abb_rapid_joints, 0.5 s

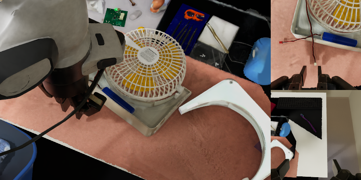R joints -7 -64 -6 -162 -1 126 -9, 348 -368 401, 47 -2 -88, -3 -100 0, 88. L joints -5 5 -9 -167 18 174 -24, 337 201 39, 7 0 -100, -14 -99 -1, 26. Camera -3 0 737, 51 13 -85, 33 -94 5
T_ROB_R: MoveAbsJ [-7.0,-63.7,-6.1,-162.3,-1.2,125.8,-9.1], vmax, fine, tool0;
T_ROB_R: g_MoveTo 87.8;
T_ROB_L: MoveAbsJ [-4.8,4.5,-9.3,-166.6,17.5,174.2,-23.8], vmax, fine, tool0;
T_ROB_L: g_MoveTo 26.3;

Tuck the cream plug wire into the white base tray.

T_ROB_L: MoveAbsJ [-7.1,9.1,-6.5,-164.3,20.3,176.1,-26.3], vmax, fine, tool0;
T_ROB_L: g_MoveTo 26.0;
